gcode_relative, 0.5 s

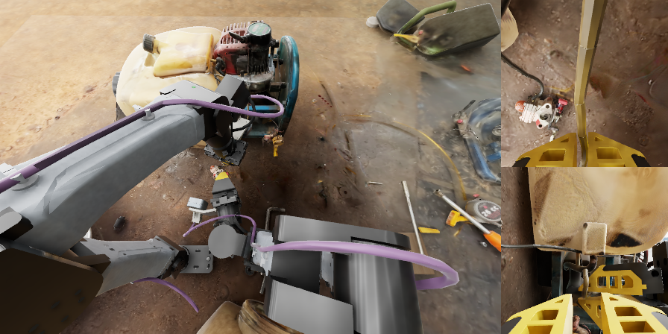R 211 78 120, 97 22 -4, 2 8 100, 15. L 271 56 124, 12 -11 -99, -41 -91 5, 3. Camera 57 2 557, 39 0 -92, 1 -100 0

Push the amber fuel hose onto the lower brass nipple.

T1 G91 G1 X12.7 Y-0.2 Z-1.3 A-0.6 B-0.2 C-3.9 S13.6
T2 G91 G1 X0.0 Y0.0 Z0.0 A0.0 B0.0 C0.0 S0.0
